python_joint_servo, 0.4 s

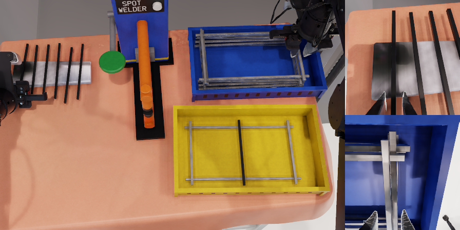R joints -3 146 140 -81 -2 -2, 495 -336 68, -2 0 -100, -4 -100 0, 22. L joints 3 115 56 17 6 5, 482 308 21, 70 -7 -71, -9 -100 1, 16. Camera 1 -3 868, 41 -4 -91, -8 -100 1
right.servo_j([-0.055, 2.553, 2.441, -1.418, -0.027, -0.038])
right.gripper.move(0.022)
left.servo_j([0.059, 2.000, 0.974, 0.292, 0.103, 0.088])
left.gripper.move(0.016)

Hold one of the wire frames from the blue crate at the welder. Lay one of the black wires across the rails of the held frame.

right.servo_j([-0.060, 2.554, 2.450, -1.418, -0.033, -0.033])
right.gripper.move(0.000)
left.servo_j([0.063, 2.007, 0.970, 0.302, 0.106, 0.091])
left.gripper.move(0.000)
